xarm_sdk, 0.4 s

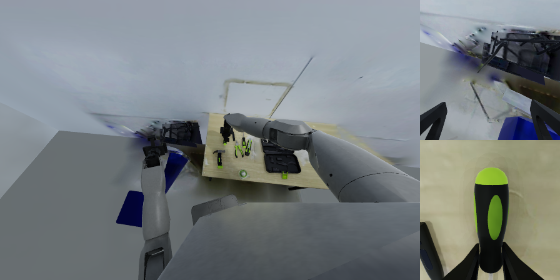R 623 -220 25, -9 2 -100, 35 94 -1, 24. L 592 301 187, 77 11 -63, 1 -99 -16, 89. Base. Head -15 62. Camera 172 41 911, 45 -12 -88, -26 -97 0
right.set_servo_cartesian([623.5, -220.4, 25.4, -179.5, -5.2, 159.4])
right.set_gripper_position(230)
left.set_servo_cartesian([592.4, 301.3, 186.8, -165.7, -49.4, -10.2])
left.set_gripper_position(841)
base.move(0.0, 0.0, 0.0)
head.move(-15.1, 61.7)

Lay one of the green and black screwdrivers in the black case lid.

right.set_servo_cartesian([620.4, -231.6, 90.2, -180.3, -4.7, 154.6])
right.set_gripper_position(0)
left.set_servo_cartesian([592.4, 301.1, 186.6, -165.7, -49.3, -10.1])
left.set_gripper_position(840)
